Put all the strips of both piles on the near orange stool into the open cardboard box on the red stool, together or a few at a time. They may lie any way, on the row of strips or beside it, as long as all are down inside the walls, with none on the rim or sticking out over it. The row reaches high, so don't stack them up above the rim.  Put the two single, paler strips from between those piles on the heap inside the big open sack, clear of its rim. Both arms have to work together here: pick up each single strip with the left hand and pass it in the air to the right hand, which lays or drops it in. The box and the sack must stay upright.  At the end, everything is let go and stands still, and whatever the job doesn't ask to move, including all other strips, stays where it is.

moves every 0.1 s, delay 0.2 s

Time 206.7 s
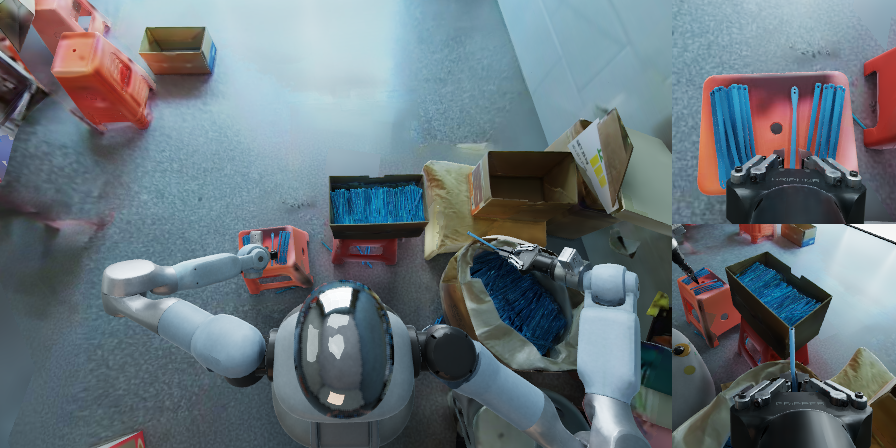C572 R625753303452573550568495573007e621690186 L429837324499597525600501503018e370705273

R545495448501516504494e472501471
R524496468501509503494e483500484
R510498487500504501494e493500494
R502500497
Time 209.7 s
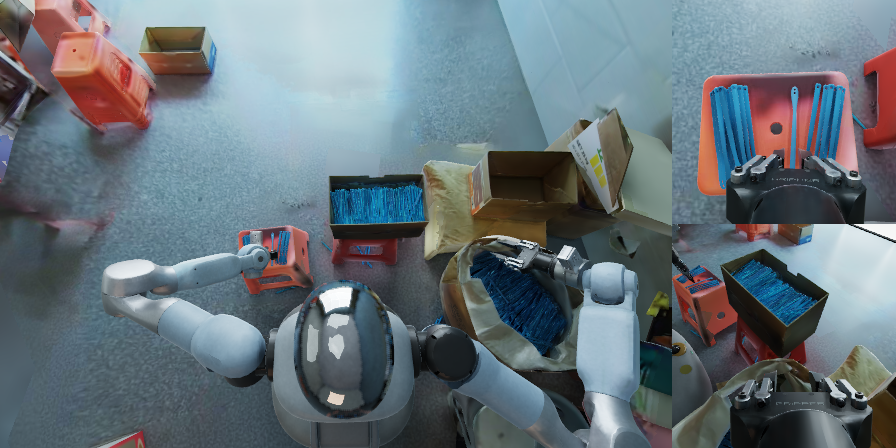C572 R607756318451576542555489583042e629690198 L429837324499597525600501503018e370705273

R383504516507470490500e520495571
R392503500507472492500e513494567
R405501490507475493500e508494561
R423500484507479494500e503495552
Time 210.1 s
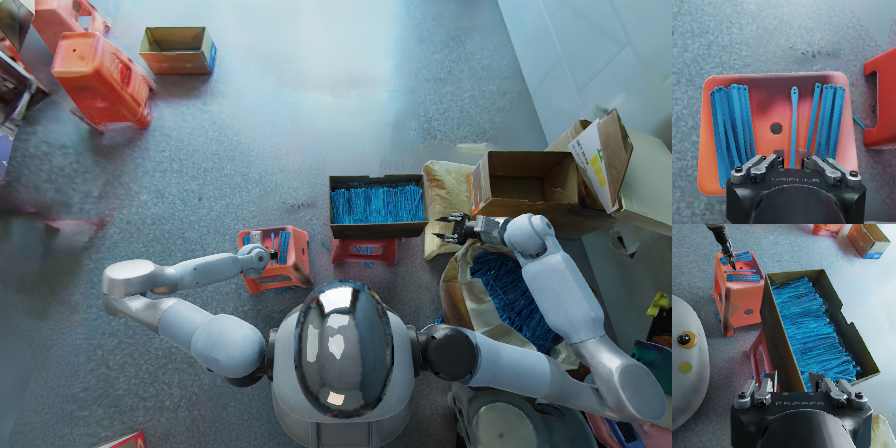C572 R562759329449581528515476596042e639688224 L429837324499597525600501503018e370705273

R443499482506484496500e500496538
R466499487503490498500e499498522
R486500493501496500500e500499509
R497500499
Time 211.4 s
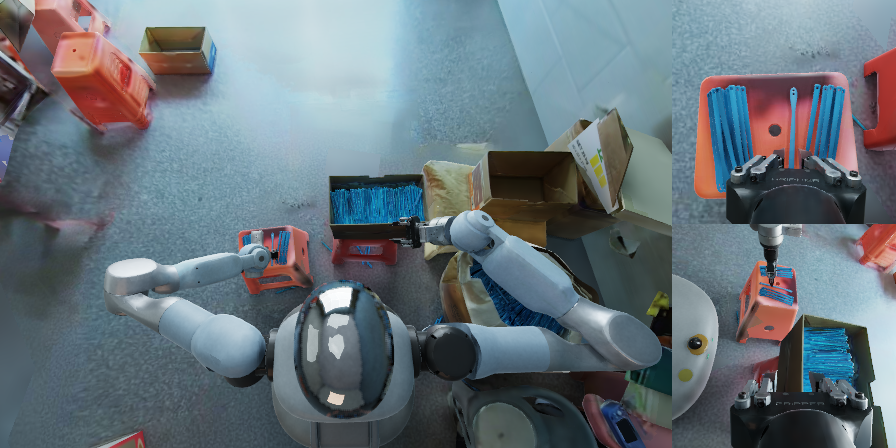C572 R537758324448582523491468594042e640686242 L430839325499597526600500503018e371706275

L499507498
L499505498
L500502498
L500501498
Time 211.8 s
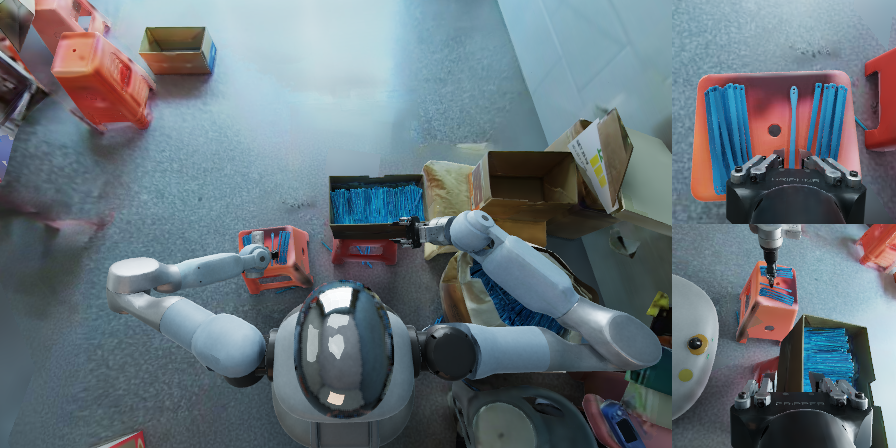C572 R537758324448582523491468594042e640686242 L429841325499597526600500503018e371707275

L500501498
L500501498
L500501498
L500501498
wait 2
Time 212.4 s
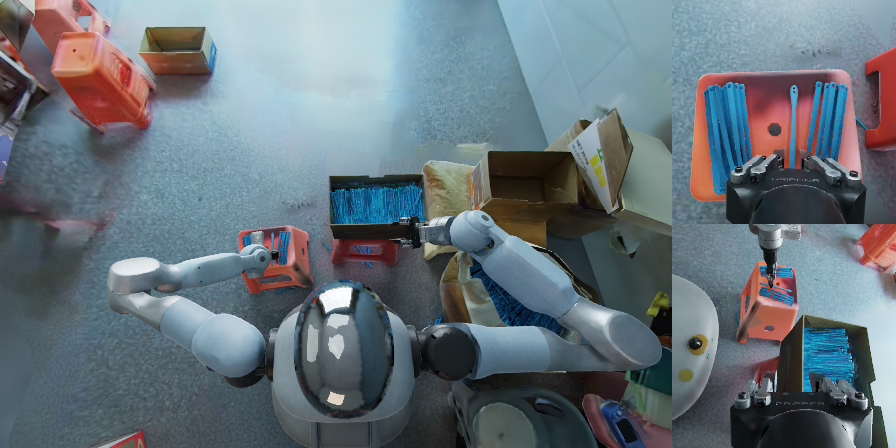C572 R537758324448582523491468594042e640686242 L429841325499597525600501503018e371707275

L500500500500500500481
L500501500500500500481
L500501500500500500488
L500501500500500500495
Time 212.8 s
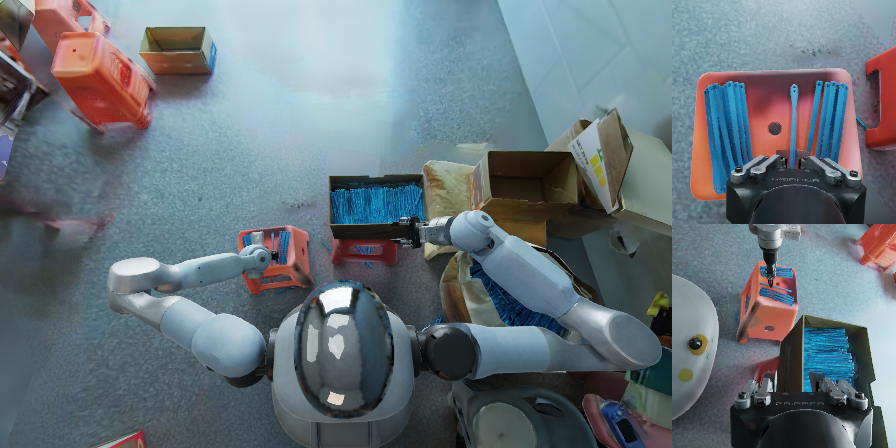C572 R537758324448582523491468594042e640686242 L429841325499597525600501503006e371707275

L500501500500500500495
L500501500500500500495
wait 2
L500494499
L500487499
L507471499502506500495
L515460499505511499495
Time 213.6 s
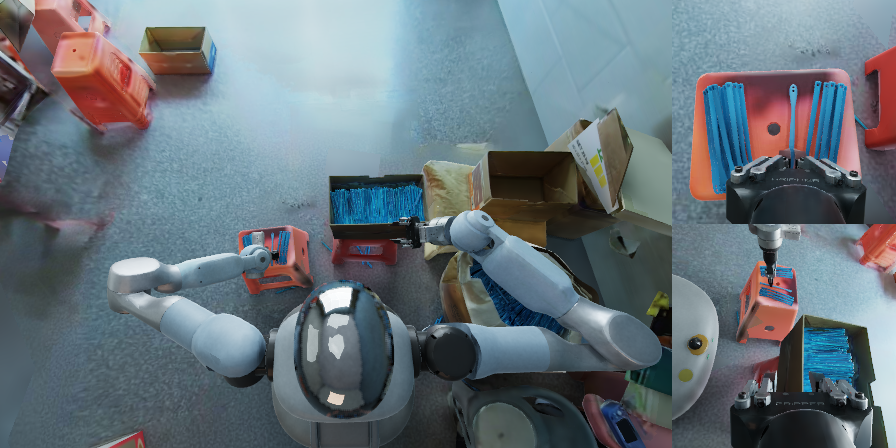C572 R537758324448582523491468594042e640686242 L430840324499597525600501502006e370706274

L523455497506515499495
L526455495506517499495
L529455496507518499495e490489474
L528455495507518498495e491491472
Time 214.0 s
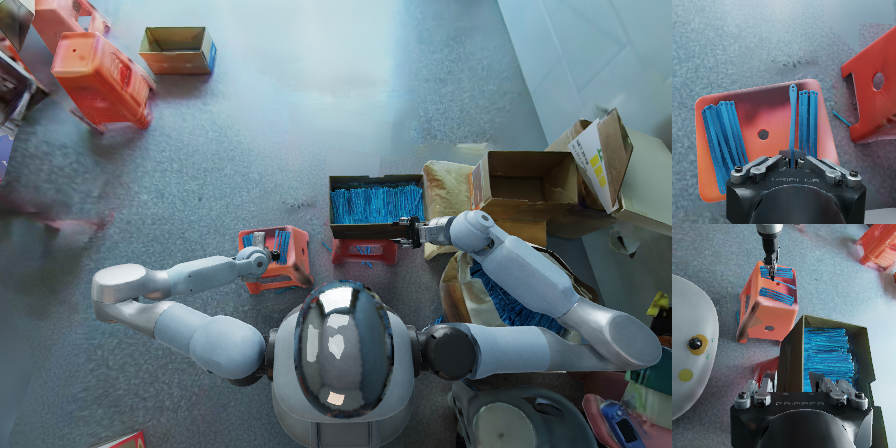C572 R537758324448582523491468594042e640686242 L437824324505594532598501482006e367700268

L530457495507518498495
L530458497507517499495
L532460499507518498495
L533462500508518498495
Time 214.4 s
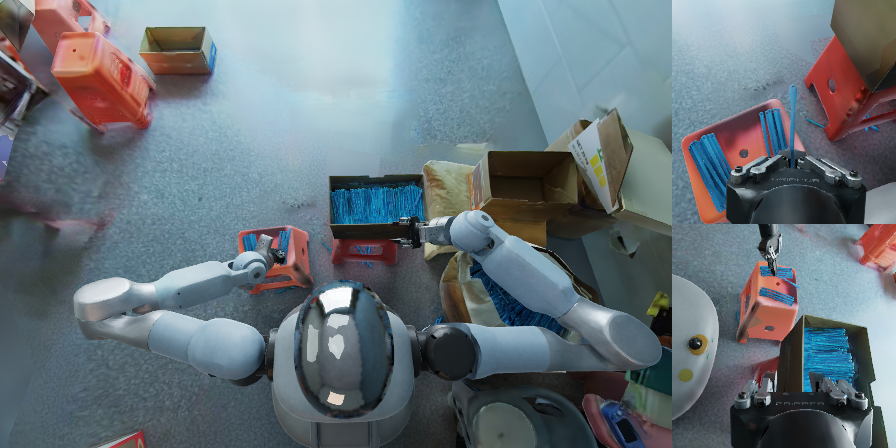C572 R537758324448582523491468594042e640686242 L448807322516591539590503457006e364696260

L532465501508517499495
L536467501507518499495
L535470503507517499495
L535473503507517499495
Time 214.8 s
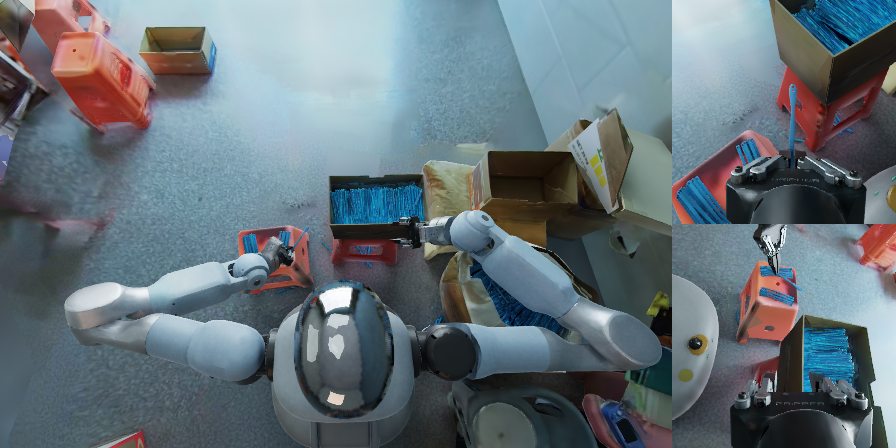C572 R537758324448582523491468594042e640686242 L461794321528586542577506436006e363694259

L534477503507516499495
L533480504506515499495
L533483504506514500495
L532484505506514500495
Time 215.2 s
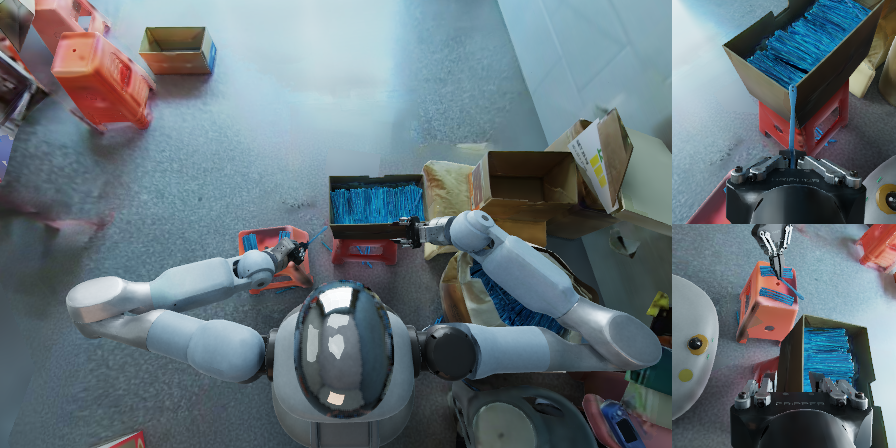C572 R537758324448582523491468594042e640686242 L475785322539582541560511421006e365694264

L534486504506514499495
L533487506506513499495
L533489507506513500495
L533490508506513500495e515490535
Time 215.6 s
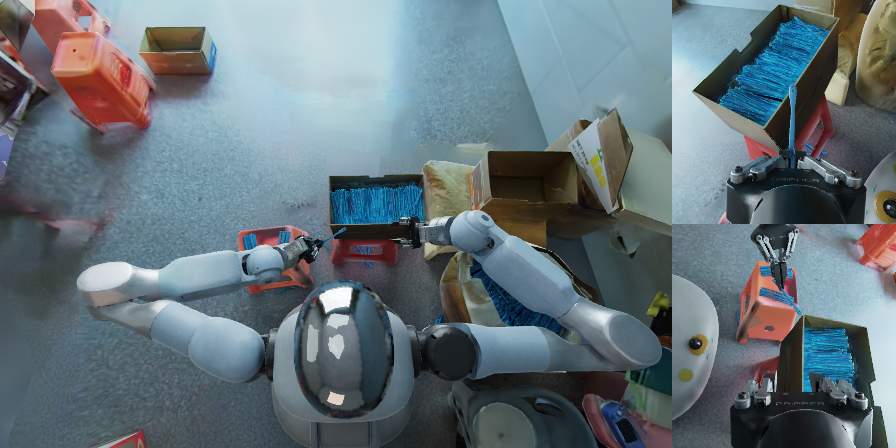C572 R537758324448582523491468594042e640686242 L489780323548578539543517412006e369694274

L533491508505513500495e517488536
L532493509506513500495
L532492510506512500495
L532493508505512500495
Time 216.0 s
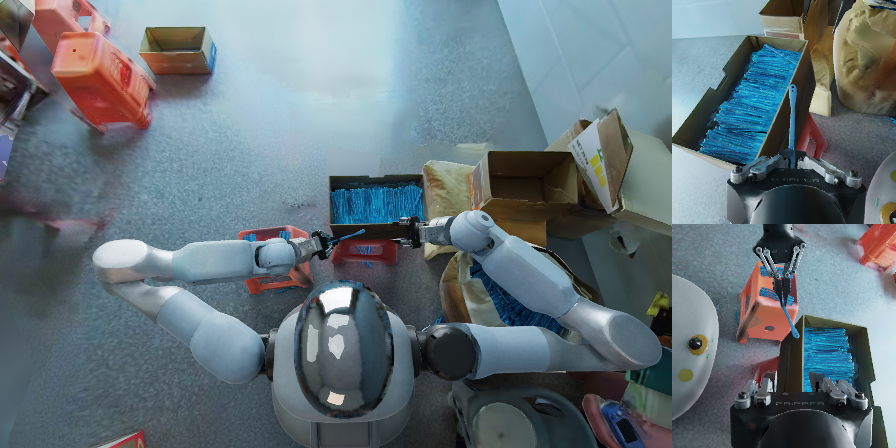C572 R537758324448582523491468594042e640686242 L503777325556575535526524407006e376691287

L533489507505511499495e523485530
L532487506505510499495e524482529
L530482503504507501495
L529477501503505500495
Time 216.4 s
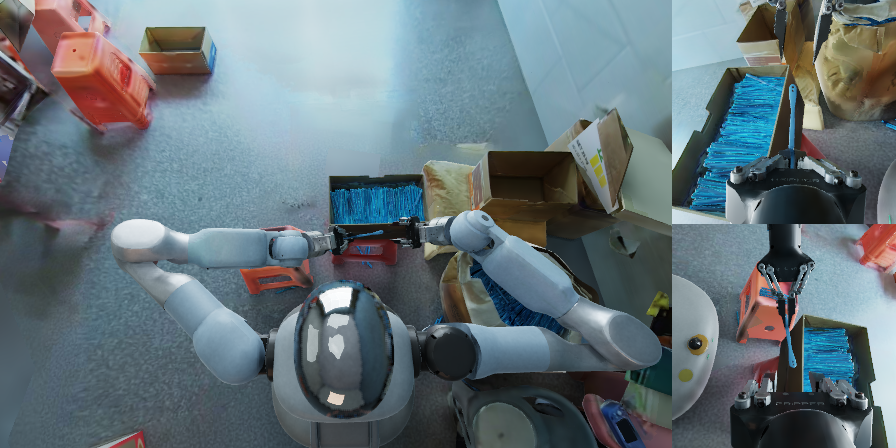C572 R537758324448582523491468594042e640686242 L517773325563572530511530405006e384689298

L527473499502503499495
L521475498e520477517
L515481499e518472513
L508487499
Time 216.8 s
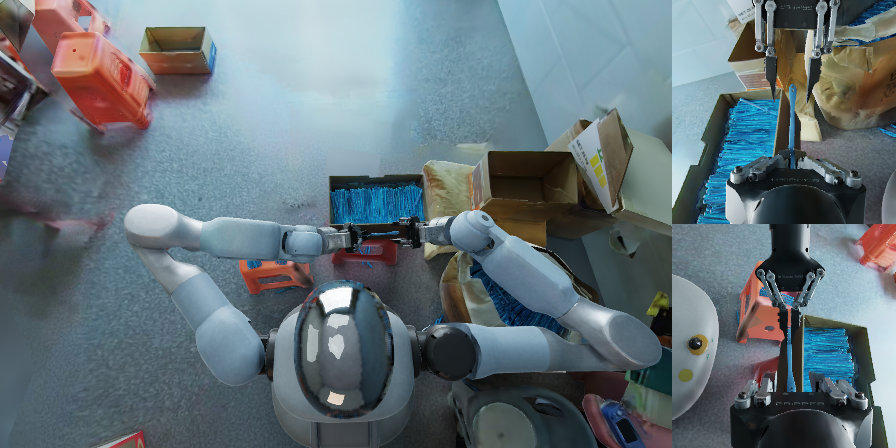C572 R537758324448582523491468594042e640686242 L527765325564572528507531405006e392684305

L502495500
L501497499e503493502
Le503493501
hold
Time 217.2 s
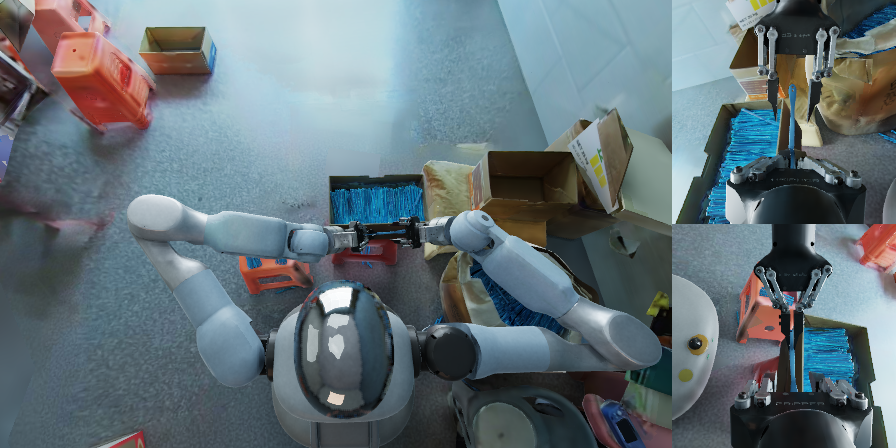C572 R537758324448582523491468594042e640686242 L529762324564571529507532405006e396678308

hold
hold
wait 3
R500501500500500500460
R500501500500500500460
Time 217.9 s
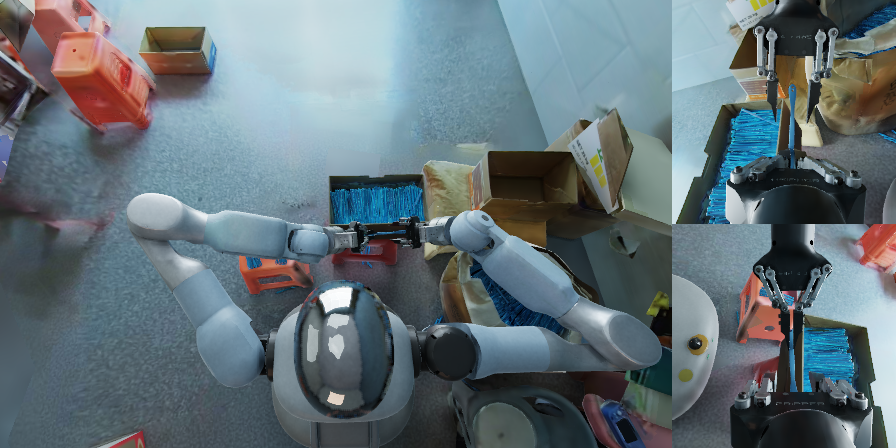C572 R537758324448582523491468594042e640686242 L529762324564571529507532405006e396677308

R500501500500500499469
R500501500500500499489
R500500500500500500495
R500500500500500500495
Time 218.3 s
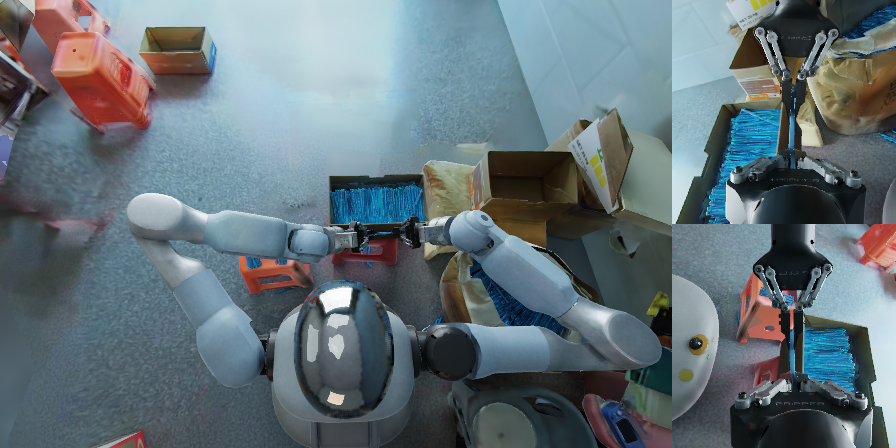C572 R537759324448583523491468594006e640686243 L529762324564572529507532405006e396677308

R500500500500500500495
L500499500500500500540
L499498500500500500540
L495500500500500500540e503482499
L491502499500500500529e501478496
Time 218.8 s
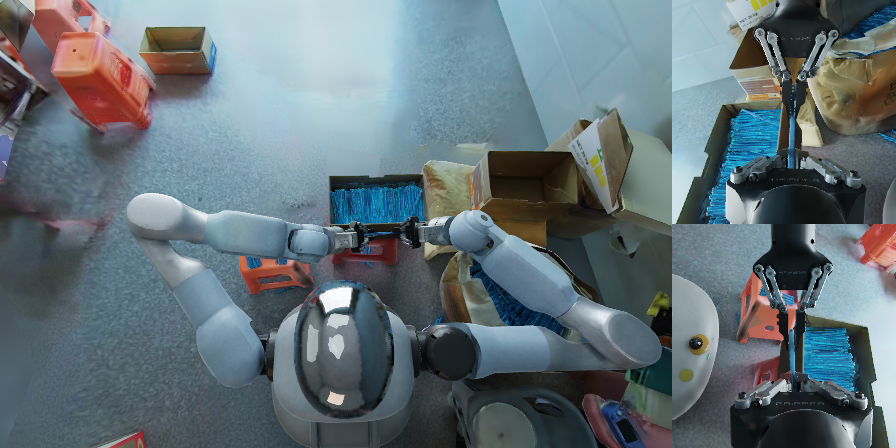C572 R537759324448583523491468594006e640686243 L529761324564571529507532406030e396675308

L480506499500500502517
L472507499500500501509
L466511500499497501500
L465515499497494501500
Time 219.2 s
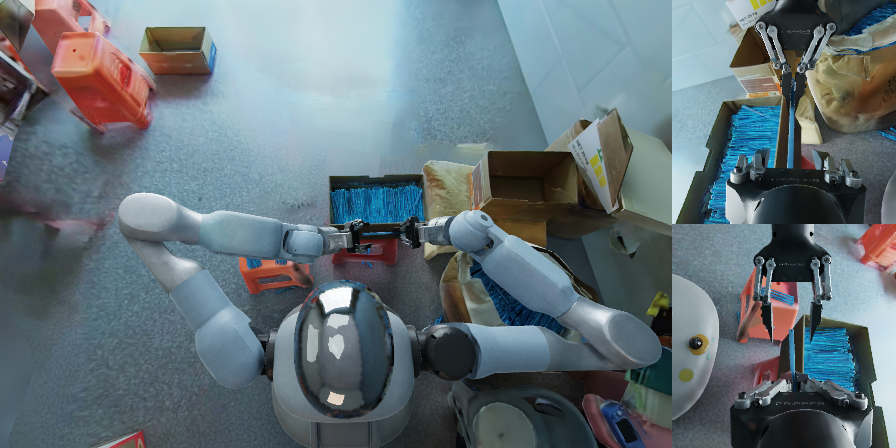C572 R537759324448583523491468594006e640686243 L523762324564571529506532406058e393671304

L468519499496491501500
L470523501495488501500
L471526501493486501500
L471527501493486501500e493508493
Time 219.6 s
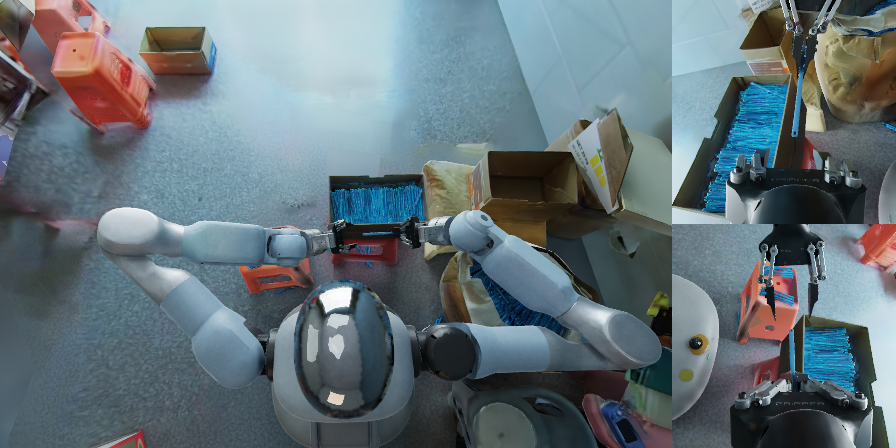C572 R537759324448583523491468594006e640686243 L510769325559573533518528406058e385673297

L471527502493486501500e494508494
L471527502493486502500
L471527504494485502500
L471527503494485501500
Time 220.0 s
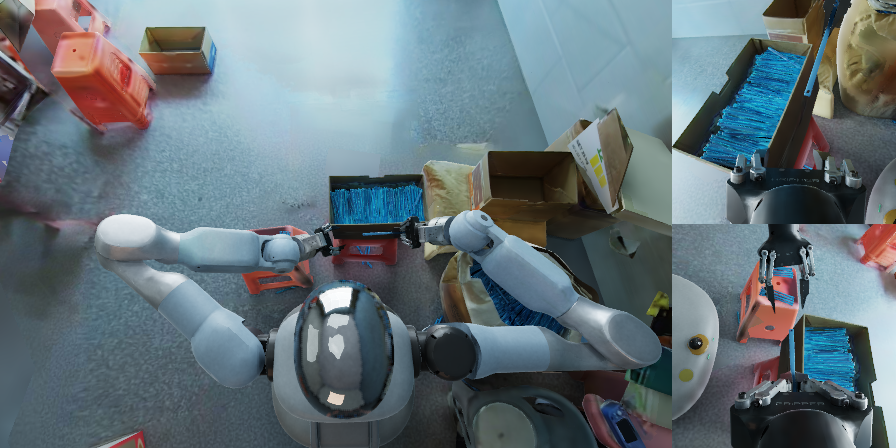C572 R537759324448583523491468594006e640686243 L499779327551578537536520409058e381677294

L471527502493485501500
L470527503493485502500
L471527504494486502500
L471527504494486501500
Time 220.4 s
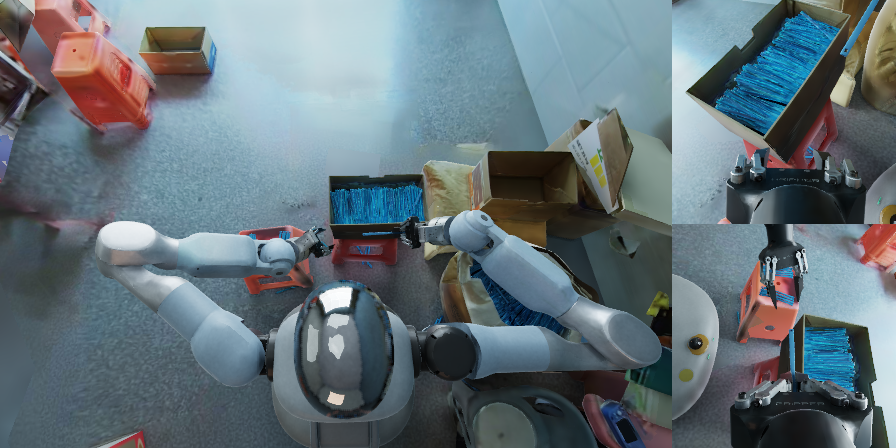C572 R537759324448583523491468594006e640686243 L488789328541582540554513417058e379682291

L470527503494485501500
L469527503494485502500
L470528503493485502500
L470527504494485501500
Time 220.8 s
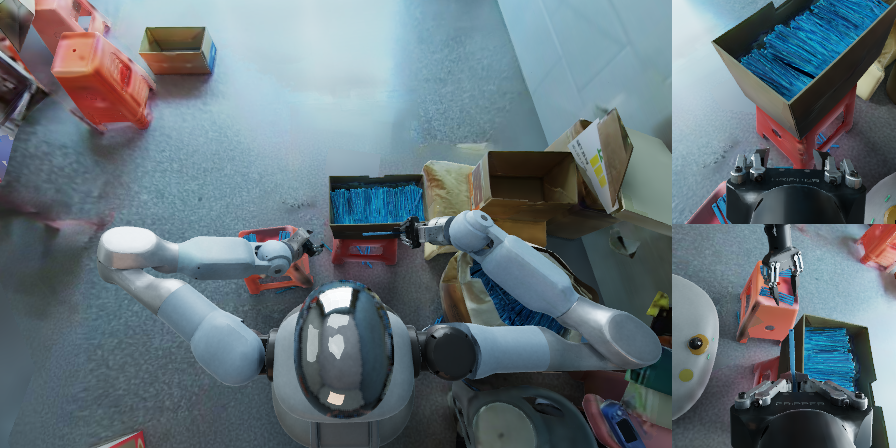C572 R537759324448583523491468594006e640686243 L477799330532586541570508429058e377687289

L470526505494486501500e494516491
L470527504494486502500e495517491
L470526505494485502500
L471526503494485501500
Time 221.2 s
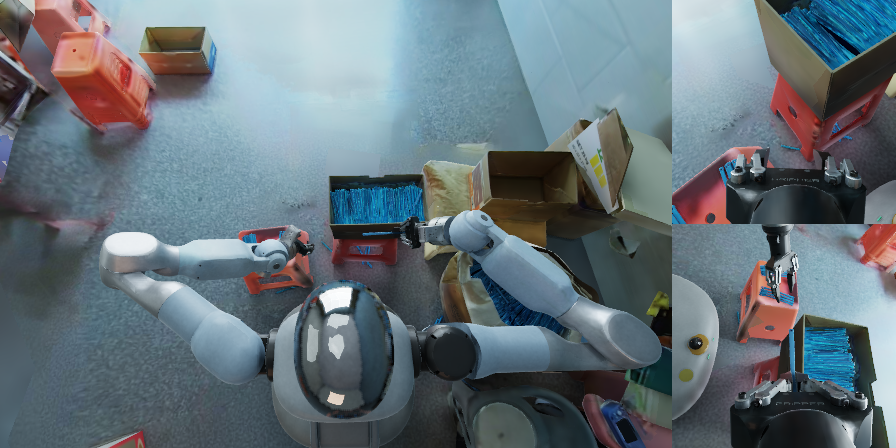C572 R537759324448583523491468594006e640686243 L466809332522590538583503444058e376691287

L469526505494485502500
L469527504494485502500
L470526505494486502500
L471526504494486502500e499514496
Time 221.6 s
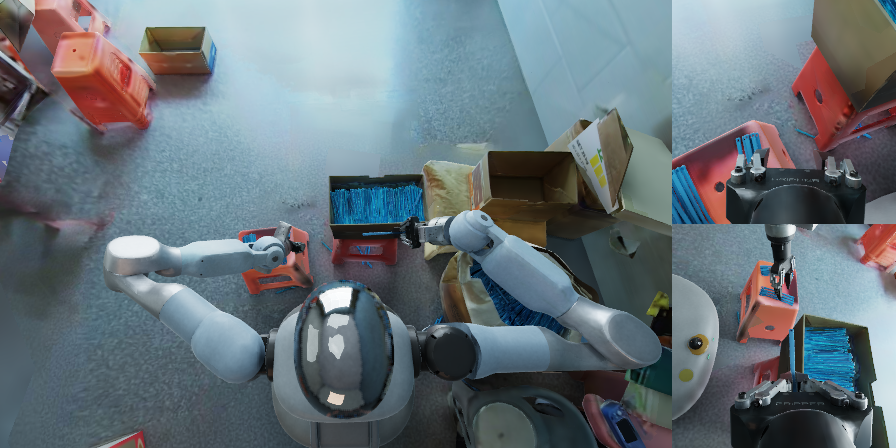C572 R537759324448583523491468594006e640686243 L455818333513593534593501463058e375696286

L482516504497491501500e499511495
L484515501497492501500
L482516501496491501500
L481517503497492501500
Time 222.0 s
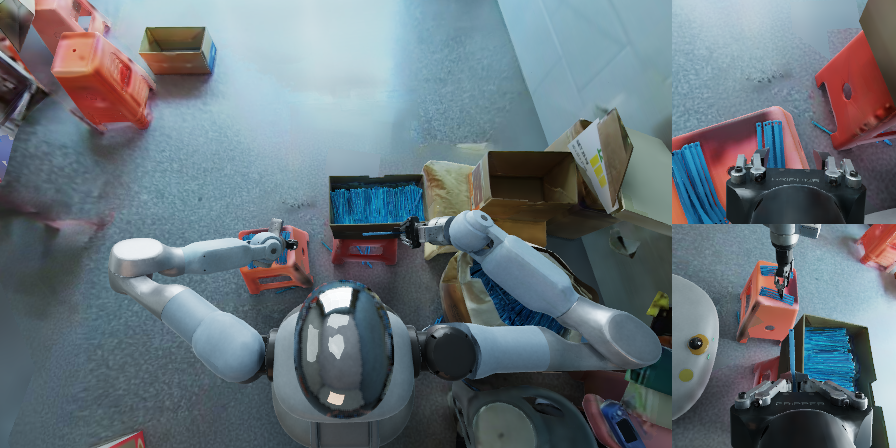C572 R537759324448583523491468594006e640686243 L447826334507595529597500477058e376700286

L489510503498496501500
L494511500499498500500
L496512500499498500500
L495513499
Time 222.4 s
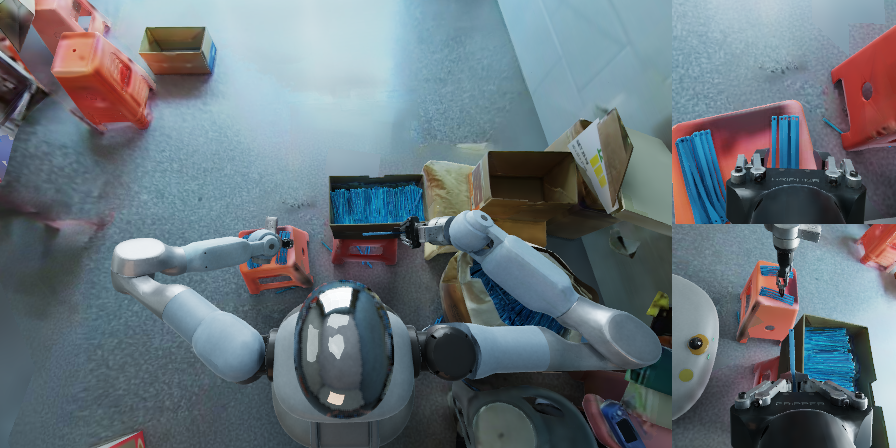C572 R537759324448583523491468594006e640686243 L443830336504596527599500485058e376701286

L497510500
L497508500499499500500
L497508499
L497508499499499501500
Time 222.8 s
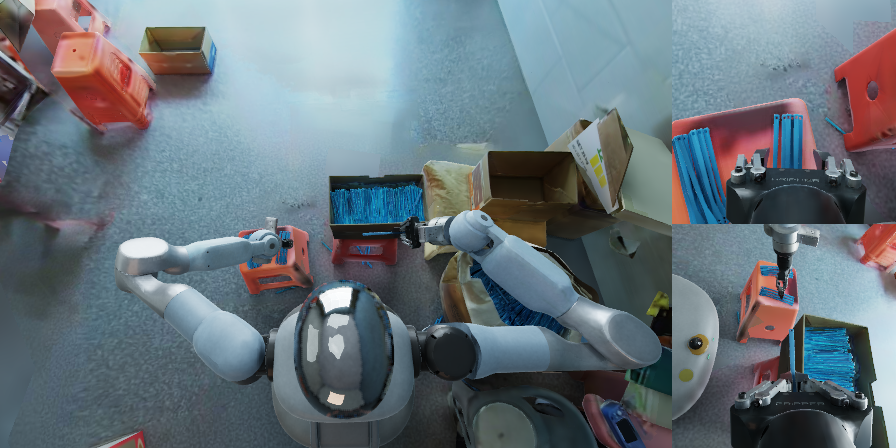C572 R537759324448583523491468594006e640686243 L441834336503596526599500487058e377703287

L498508500
L497507500500499500500e500507498
L498505499e499506496
L498503499
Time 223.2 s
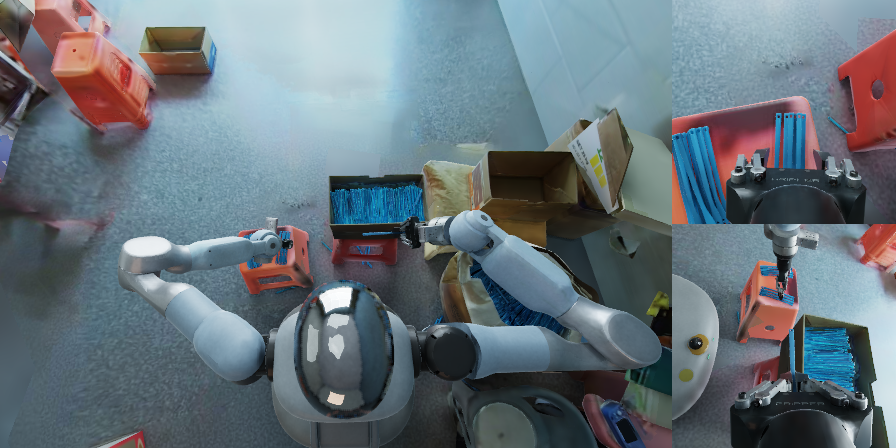C572 R537759324448583523491468594006e640686243 L441836336503597526599500488058e378704288

L498501500
L498501500
L498501500
L498501500
L498501500
L498501499
hold
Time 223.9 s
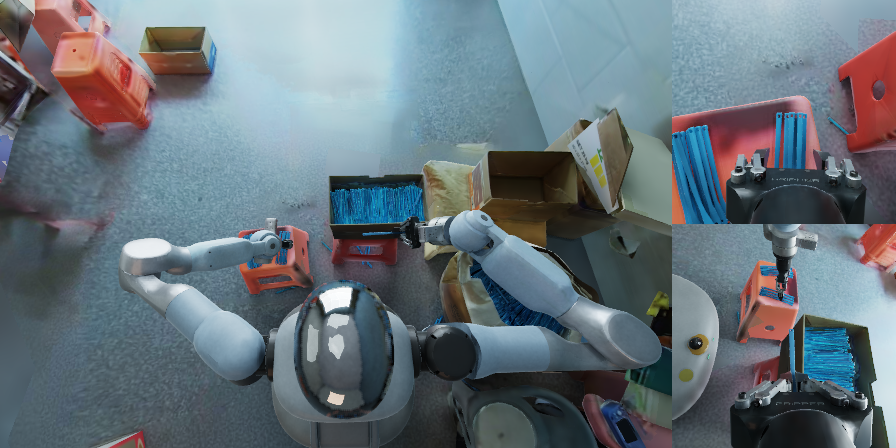C572 R537759324448583523491468594006e640686242 L441837336503597526599500488058e377705287

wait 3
R508500503499502500495e500500494
R529500509497508501495e501501480
R558499516494516503495e500502460
R587498517491523506495e497503443
R611495510491529508495e491503430
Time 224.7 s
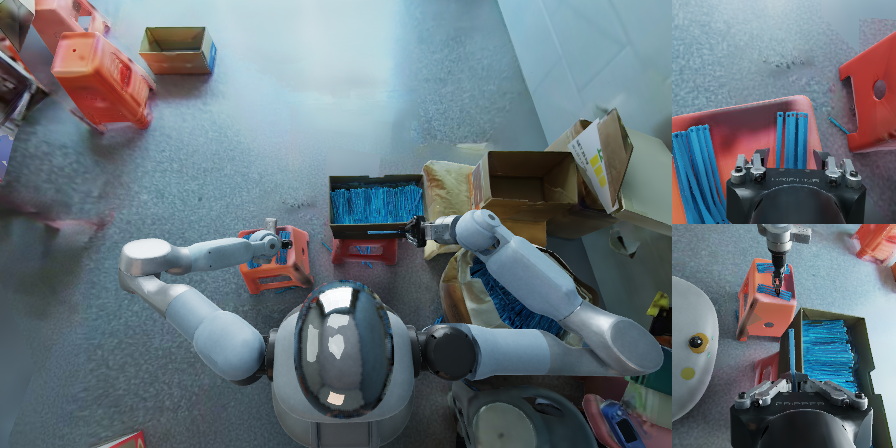C572 R548759326449583524501473596006e639687233 L440837336503597526599500488058e377705287

R629491496492533510495e483503421
R636488476493534512495e474503420
R636485456496535513495e467503422
R625482438499533512495e460502428
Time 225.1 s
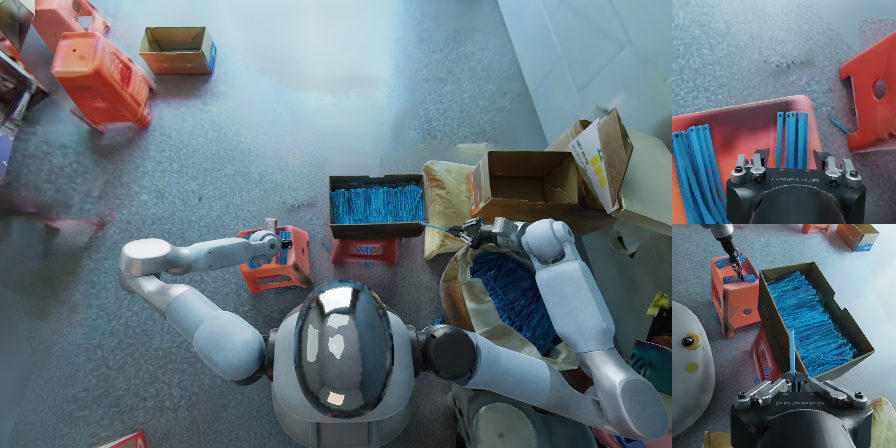C572 R595755322449578536544488589006e632688205 L440837336503597526599500488058e377705287

R608482426501530510495e458501437
R585483426502525508495e461501450
R561487437502520506495e468501464
R535491460502512504495e480500480
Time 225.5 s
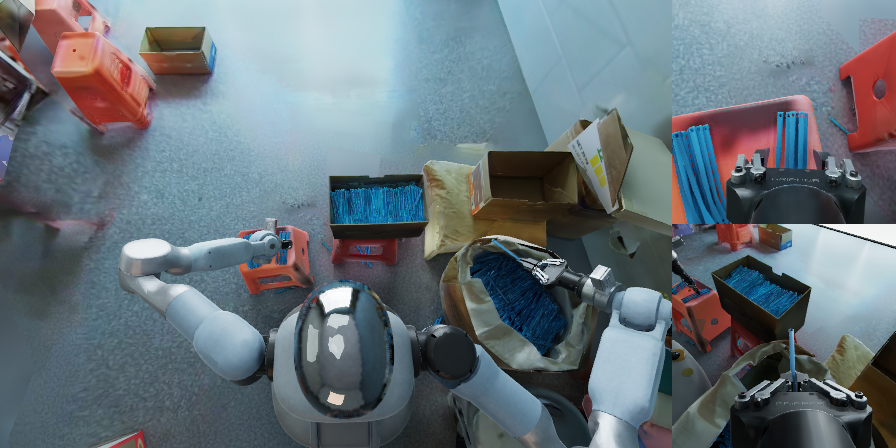C572 R637748293456570556577497564006e618689181 L440837336503597526599500488058e377705287

R513496483501504501495e492500492
R503499497
hold
hold
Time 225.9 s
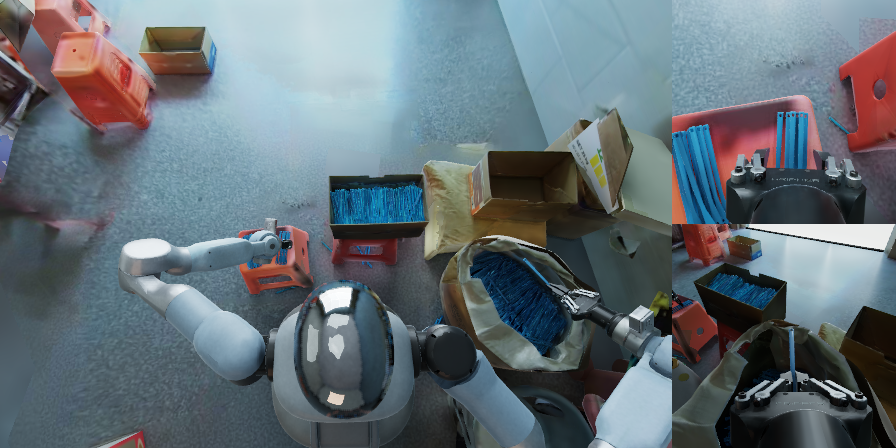C572 R646746283460568561583498555006e611689174 L440837336503597526599500488058e377705287

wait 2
R500500500500500500537 L500502500
R500499500500500500537 L500503500
R500499500500500500530e501481501 L500504499
R500500500500500500511e501476501 L502504500
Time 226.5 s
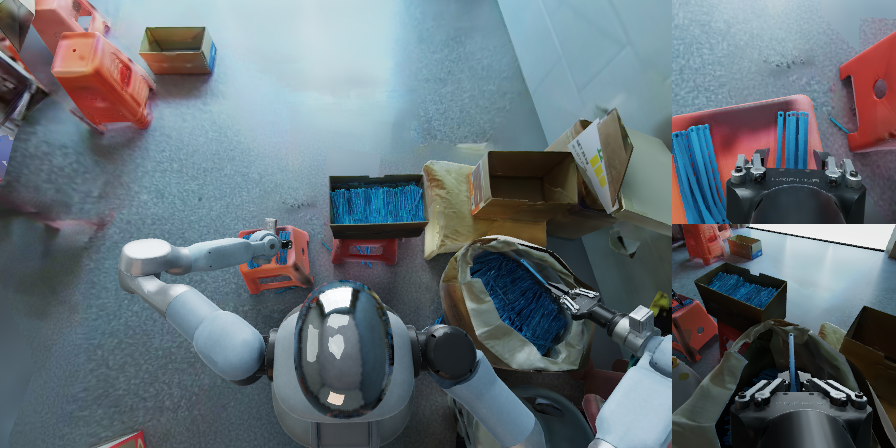C572 R646746283460568561583498556031e611687174 L440838335503597526599500488058e377705287

R500503497 L502503500
R500501499 L502503501
L502504501
Re500490501 L502505500
